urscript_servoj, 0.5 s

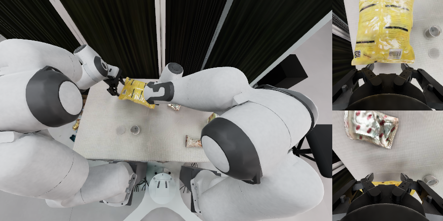R joints 21 21 12 -128 22 157 65, 486 84 92, 4 28 -96, -99 14 0, 85. L joints 16 18 -1 -126 -22 134 84, 516 333 98, -5 -30 -95, -99 13 2, 85. Camera 96 4 849, 37 2 -93, 9 -100 1
servoj([0.3724, 0.3646, 0.2030, -2.2280, 0.3910, 2.7486, 1.1311]) # right
rq_move(0) # right
servoj([0.2714, 0.3113, -0.0243, -2.1979, -0.3850, 2.3420, 1.4585]) # left
rq_move(1) # left

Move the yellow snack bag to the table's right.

servoj([0.1793, 0.2819, 0.2352, -2.3228, 0.5091, 2.6973, 0.8359]) # right
servoj([0.1698, 0.2729, -0.1019, -2.2739, -0.4479, 2.4388, 1.3189]) # left
rq_move(0) # left
